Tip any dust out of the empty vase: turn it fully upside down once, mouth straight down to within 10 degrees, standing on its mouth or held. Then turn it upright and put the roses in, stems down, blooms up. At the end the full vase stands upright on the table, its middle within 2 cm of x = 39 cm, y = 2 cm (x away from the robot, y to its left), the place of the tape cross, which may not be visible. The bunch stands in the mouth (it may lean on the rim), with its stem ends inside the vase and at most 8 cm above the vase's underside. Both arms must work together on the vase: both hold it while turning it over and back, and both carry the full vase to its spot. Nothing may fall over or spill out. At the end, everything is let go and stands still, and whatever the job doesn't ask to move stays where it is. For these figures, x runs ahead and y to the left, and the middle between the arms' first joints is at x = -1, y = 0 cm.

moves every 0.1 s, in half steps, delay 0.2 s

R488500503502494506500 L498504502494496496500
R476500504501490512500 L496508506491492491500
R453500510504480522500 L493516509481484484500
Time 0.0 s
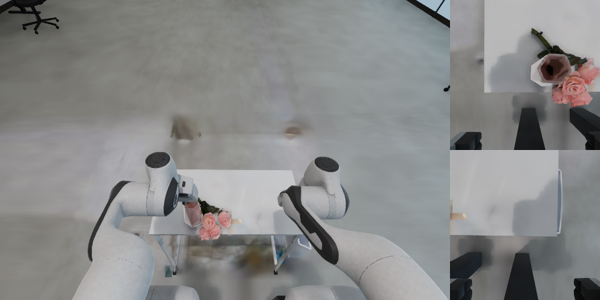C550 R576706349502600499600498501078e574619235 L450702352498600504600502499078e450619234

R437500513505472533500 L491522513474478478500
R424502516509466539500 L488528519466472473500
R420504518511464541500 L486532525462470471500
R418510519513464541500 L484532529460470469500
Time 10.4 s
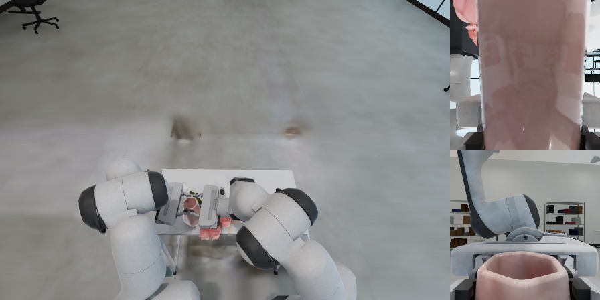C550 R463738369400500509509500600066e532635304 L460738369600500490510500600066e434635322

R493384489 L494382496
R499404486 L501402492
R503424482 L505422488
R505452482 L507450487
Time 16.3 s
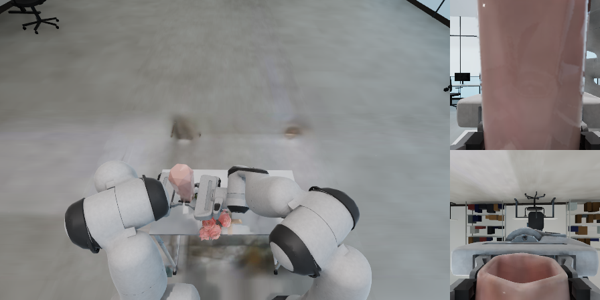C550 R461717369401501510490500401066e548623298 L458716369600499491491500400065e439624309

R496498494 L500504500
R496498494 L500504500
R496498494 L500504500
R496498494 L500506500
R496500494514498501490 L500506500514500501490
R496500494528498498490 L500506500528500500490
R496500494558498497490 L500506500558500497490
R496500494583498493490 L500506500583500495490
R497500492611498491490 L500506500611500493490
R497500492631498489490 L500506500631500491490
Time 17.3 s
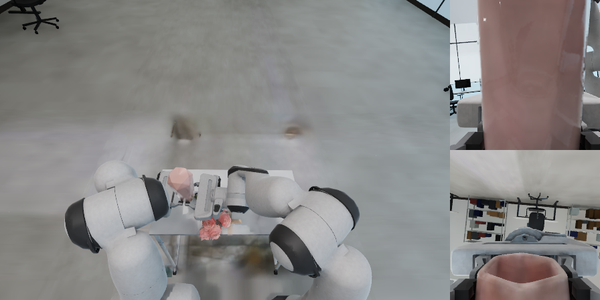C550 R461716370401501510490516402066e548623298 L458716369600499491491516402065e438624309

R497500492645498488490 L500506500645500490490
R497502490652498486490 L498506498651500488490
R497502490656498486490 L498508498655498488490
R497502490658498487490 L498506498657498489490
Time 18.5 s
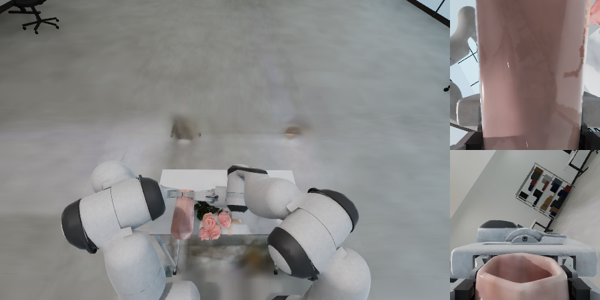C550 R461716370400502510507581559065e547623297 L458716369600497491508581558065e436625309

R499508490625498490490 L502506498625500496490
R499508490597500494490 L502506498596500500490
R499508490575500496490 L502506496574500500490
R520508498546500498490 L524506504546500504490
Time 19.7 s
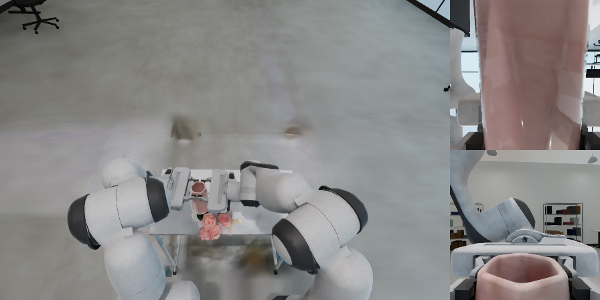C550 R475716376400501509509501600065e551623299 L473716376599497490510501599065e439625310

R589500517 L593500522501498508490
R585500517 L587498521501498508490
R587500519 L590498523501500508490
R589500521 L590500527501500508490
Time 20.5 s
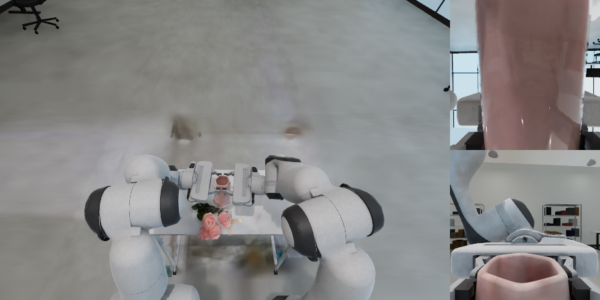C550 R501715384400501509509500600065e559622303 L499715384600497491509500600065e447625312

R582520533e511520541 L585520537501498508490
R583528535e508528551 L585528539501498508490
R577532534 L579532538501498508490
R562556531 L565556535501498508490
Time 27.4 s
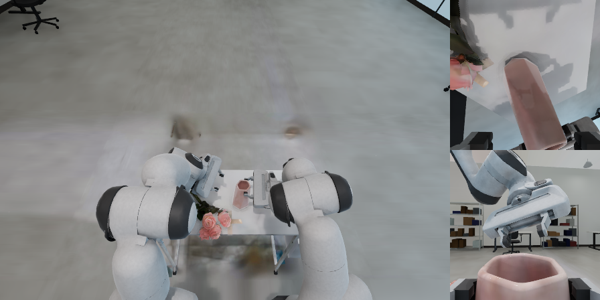C550 R525740393400499509509500600065e558640326 L496735394571570494537470588052e455622306

R502504500 L451532458515522543500
R502504500 L449532458515522543500
R502504500 L447532458513520543500
R502504500 L447532458511520543500
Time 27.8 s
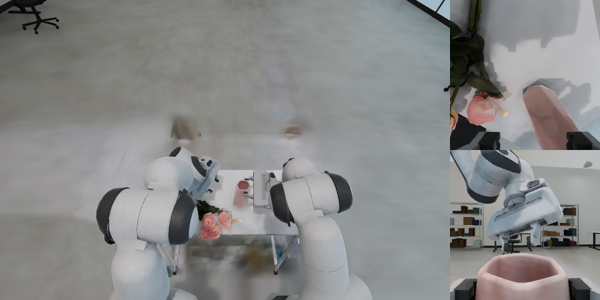C550 R525740393400499509509500600065e558640326 L489741392552585496554471579049e456621304

R502504500 L447532458509518543500
R502504500 L451530460507518543500
R502504500 L463522463502510530500
R502504500 L471520466500508528500
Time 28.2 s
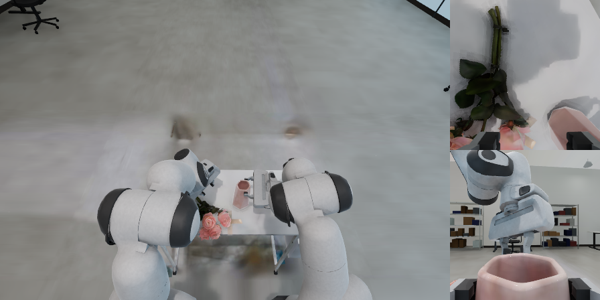C550 R526740393400499509509500600065e558640326 L481746391531595498570479568049e457621303

R502504500 L473520468500506526500
R502504500 L472522470500506524500
R502504500 L476524470498504522500
R502504500 L480526472498502520500
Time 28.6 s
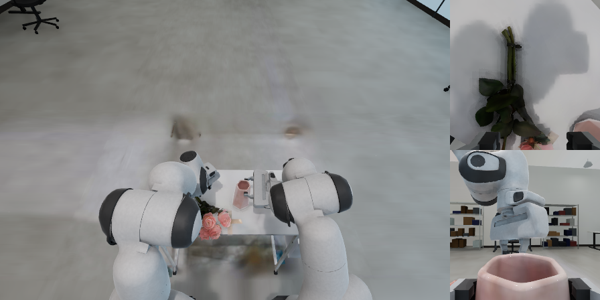C550 R526740393400499509509500600065e558640326 L477748389516599500578487561049e458621303

R502504500 L482528474499502518500
R502504500 L486530477499502518500
R500504500 L486532477497500518500
R500504500 L488528479497498514500
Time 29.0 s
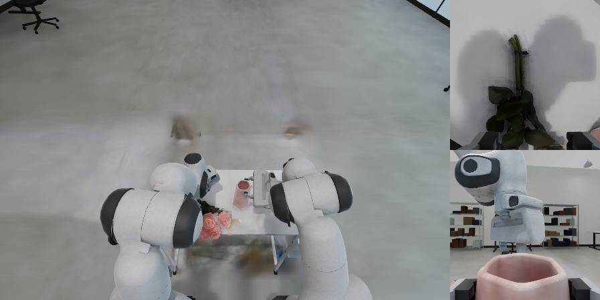C550 R526740393400499509509500600065e558640326 L475750388508600501582493557049e459621303

R500504500 L490522479497496510500
R500504500 L489518481496494506500
R500504500 L490514479496494504500
R500504500 L489514481496492504500
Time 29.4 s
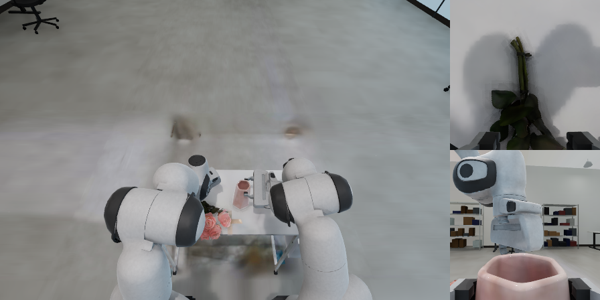C550 R526740393400499509509500600065e558640326 L474752388502600502584498554049e460622304

R500504500 L489512481496492504500
R500504500 L491512483496494504500
R500504500 L495508488
R500504500 L499504492
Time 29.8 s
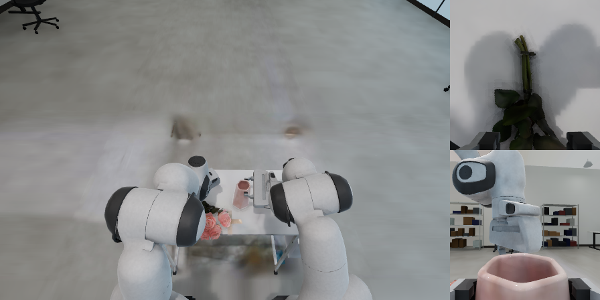C550 R526740393400499509509500600065e558640326 L473753387501600501583499556049e460622304

R500504500
R500504500
R500504500
R500504500
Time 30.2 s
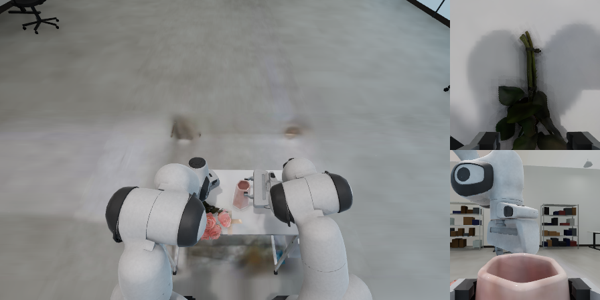C550 R526740393400499509509500600065e558640326 L473754385500600500582500557049e461622304

R500504500
R500504500 L502520500
R500504500 L504544500500498500500
R500504500 L506572502
R500504500 L508594503500496498500
R500504500 L510598503
R500504500 L509596507500496498500
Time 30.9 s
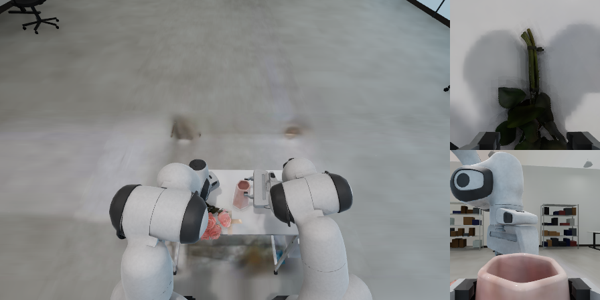C550 R526740393400499509509500600065e558640326 L472759385499600500582501557049e462624307

R500504500 L507584513
R500504500 L505572516
R500504500 L507560519502496494500
R500504500 L507544519502498494500
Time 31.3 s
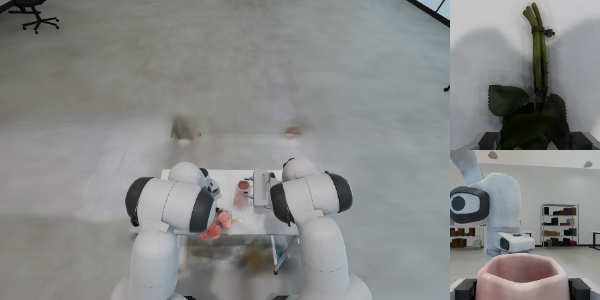C550 R526740393400499509509500600065e558640326 L473772383498600499581502559049e466630316

R500504500 L505538518
R500504500 L505532516
R500504500 L505528516
R500504500 L505528514
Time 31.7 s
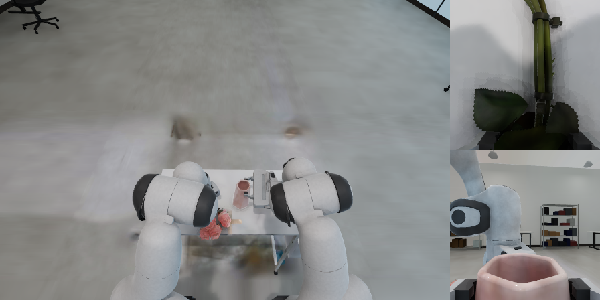C550 R526740393400499509509500600065e558640326 L473778384498600500580502560049e467634320

R500504500 L505526514
R500504500 L505526512
R500504500 L505524512
R500504500 L505520512
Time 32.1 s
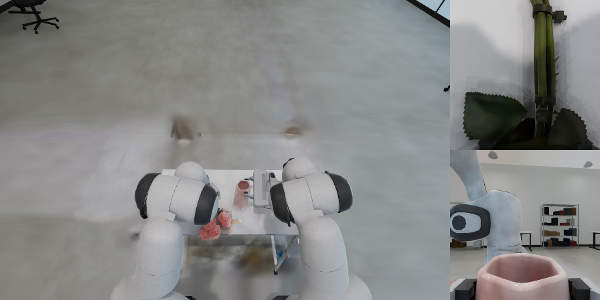C550 R526740393400499509509500600065e558640326 L473781384498600500580502560049e468636323

R500504500 L505514514
R500504500 L505510514
R500504500 L505508514
R500504500 L505506512
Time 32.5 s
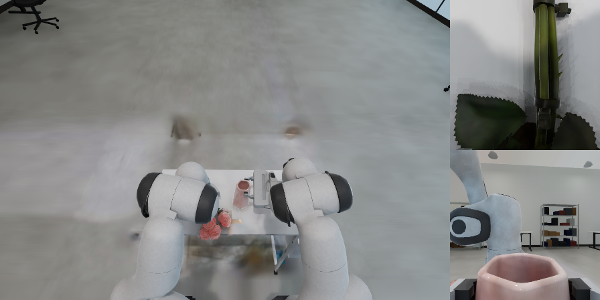C550 R526740393400499509509500600065e558640326 L473783384497600500580502560049e468638324

R500504500 L505506510
R500504500 L503506510
R500504500 L502506506
R500504500 L502504504
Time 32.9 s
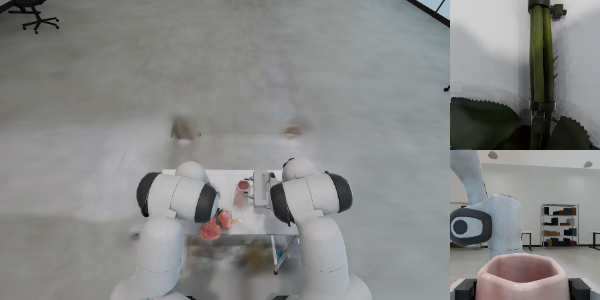C550 R526740393400499509509500600065e558640326 L473783385499600500580501560049e467638324

R500504500
R500504500
R500504500
R500504500
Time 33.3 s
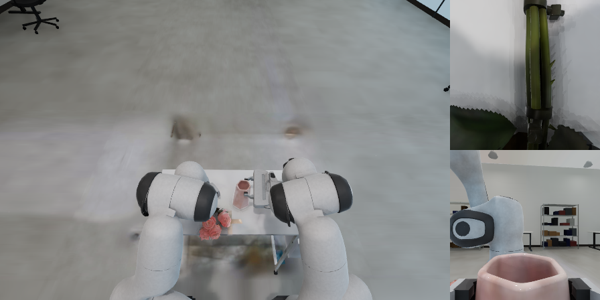C550 R526740393400499509509500600065e558640326 L474784386500600500580500559049e467639325

R500504500
R500504500 L498498498500500500491
R500504500 L498498498500500500491
R500504500 L498498498500500500483
R500504500 L498498498500500500483
R500504500 L498498498500500500483
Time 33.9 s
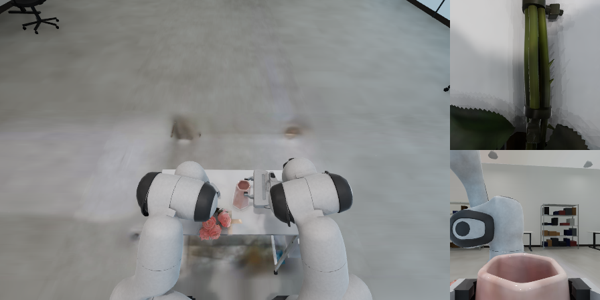C550 R526740393400499509509500600065e558640326 L474784386500600500580500559034e467639326

R500504500 L498498498500500500489
R500504500 L498498498500500500488
R500504500 L498498498498500500492
R500504500 L498498498498500500495
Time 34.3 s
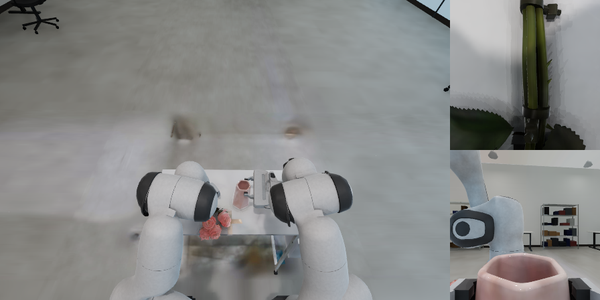C550 R526740393400499509509500600065e558640326 L474784386500600500580500559009e467639325

R500504500 L500498498498500500495
R500504500 L500486498
R500504500 L500474498
R500504500 L500448498
R500504500 L500424496
R500504500 L498410494
R500504500 L497404488
R500504500 L499426484
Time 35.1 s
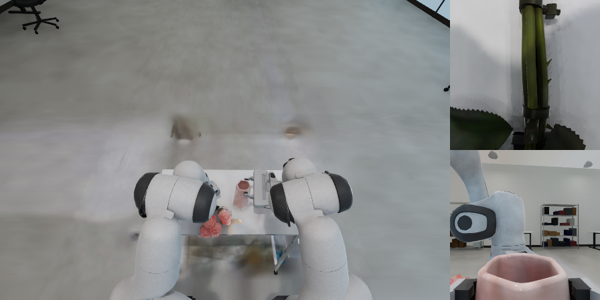C550 R526740393400499509509500600065e558640326 L474780387501600501580499560009e466636323

R500504500 L499452482
R500504500 L499476482
R500504500 L497490482
R500504500 L497494486
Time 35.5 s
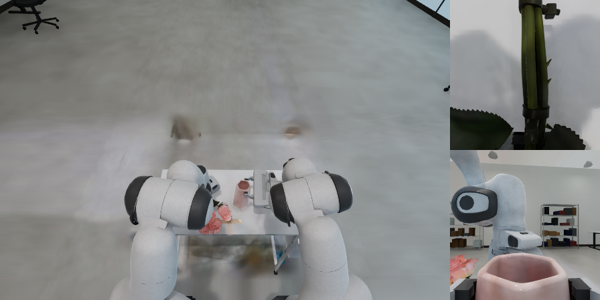C550 R526740393400499509509500600065e558640326 L474770388502600501580498560009e464630317

R500504500 L499492488
R500504500 L501492492
R500504500 L502490494
R500504500 L500492496
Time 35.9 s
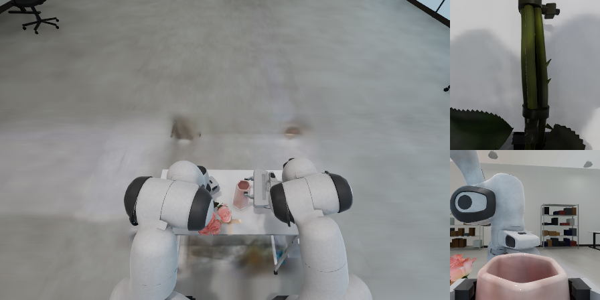C550 R526740393400499509509500600065e558640326 L473770386501600500581499559009e465630316

R500504500 L500496498
R500504500
R500504500
R500504500
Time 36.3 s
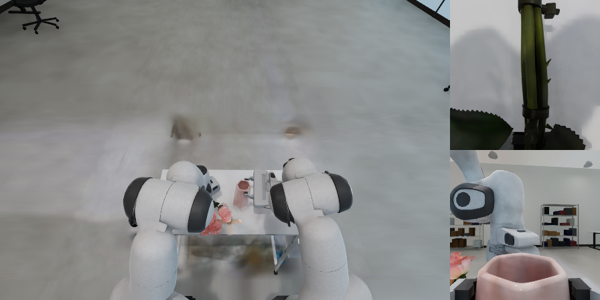C550 R526740393400499509509500600065e558640326 L474769385500600499581500559009e465629315

R500504500
R500504500
R500504500
R500504500
R500504500
R500504500
R500504500 L502486502496496494491
R500504500 L502468502493492487491
R500504500 L508436503488486477491
R500504500 L514406505485482467491
R500504500 L525386508481480458491
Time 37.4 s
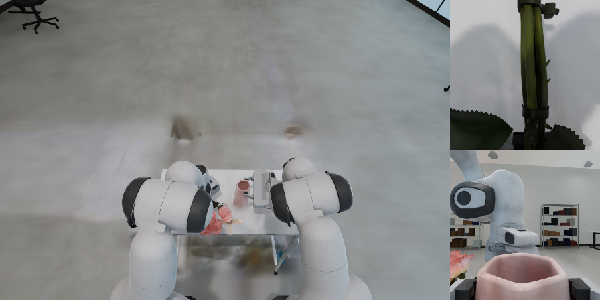C550 R526740393400499509509500600065e558640326 L474768385502600497579500562009e464628313

R500504500 L533376509482480454491
R500504500 L549378510482480452491
R500504500 L561384511482480452491
R500504500 L573394512480480452491
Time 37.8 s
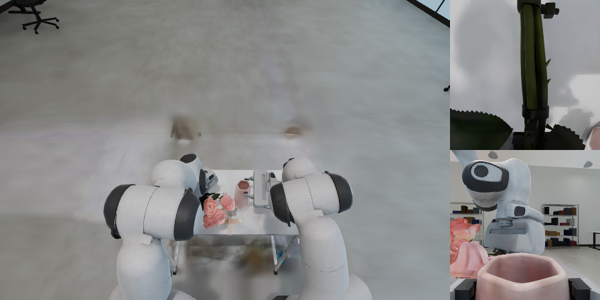C550 R526740393400499509509500600065e558640326 L476755385517598489571495570009e458623307

R500504500 L579402514480480452491
R500504500 L585408517480478452491
R500504500 L589412519480476454491
R500504500 L591414521480474454491
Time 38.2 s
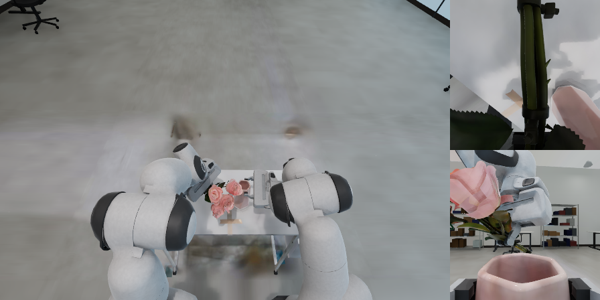C550 R526740393400499509509500600065e558640326 L487737385543588481559489580009e455619300

R500504500 L593414522480474454491
R500504500 L593414522478474454491
R500504500 L592414524478474454491
R500504500 L590412523478474454491
